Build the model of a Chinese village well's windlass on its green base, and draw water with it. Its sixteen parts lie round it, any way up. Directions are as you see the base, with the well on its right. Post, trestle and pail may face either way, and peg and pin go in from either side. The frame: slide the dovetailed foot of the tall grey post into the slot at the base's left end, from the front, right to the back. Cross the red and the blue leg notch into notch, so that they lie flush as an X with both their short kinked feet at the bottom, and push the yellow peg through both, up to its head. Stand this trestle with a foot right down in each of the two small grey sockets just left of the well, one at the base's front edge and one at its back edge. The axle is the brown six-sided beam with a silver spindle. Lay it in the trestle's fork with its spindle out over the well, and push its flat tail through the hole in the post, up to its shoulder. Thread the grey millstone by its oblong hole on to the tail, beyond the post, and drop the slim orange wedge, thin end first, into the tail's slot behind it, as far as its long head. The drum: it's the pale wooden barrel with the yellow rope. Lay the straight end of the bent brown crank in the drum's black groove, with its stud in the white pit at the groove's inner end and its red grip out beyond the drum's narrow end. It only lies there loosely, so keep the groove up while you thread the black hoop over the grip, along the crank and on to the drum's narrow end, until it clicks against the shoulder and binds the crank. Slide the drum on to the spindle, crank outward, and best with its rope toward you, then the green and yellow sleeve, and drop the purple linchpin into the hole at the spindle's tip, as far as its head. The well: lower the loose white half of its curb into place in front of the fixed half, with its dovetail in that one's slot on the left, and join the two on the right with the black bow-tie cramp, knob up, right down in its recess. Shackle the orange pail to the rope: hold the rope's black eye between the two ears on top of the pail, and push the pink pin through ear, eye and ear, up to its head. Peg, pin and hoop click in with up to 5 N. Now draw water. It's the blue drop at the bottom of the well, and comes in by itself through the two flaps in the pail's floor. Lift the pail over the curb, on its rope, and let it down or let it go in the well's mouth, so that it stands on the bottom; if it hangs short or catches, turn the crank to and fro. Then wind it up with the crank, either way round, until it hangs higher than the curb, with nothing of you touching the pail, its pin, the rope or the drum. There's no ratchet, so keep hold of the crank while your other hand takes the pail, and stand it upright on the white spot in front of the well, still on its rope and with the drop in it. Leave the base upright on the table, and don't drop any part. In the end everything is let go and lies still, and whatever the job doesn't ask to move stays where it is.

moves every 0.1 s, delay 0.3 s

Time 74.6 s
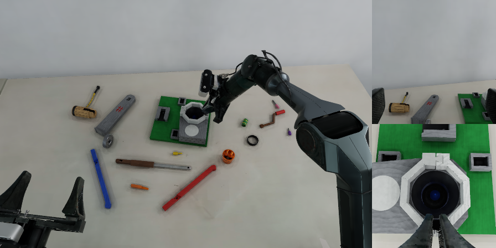C556 R513659374448584511516497599008 L436611297510495599599504490100

R506509491498499498493
R504509490498499497493
R502509489497499497493
R500509491497499497493
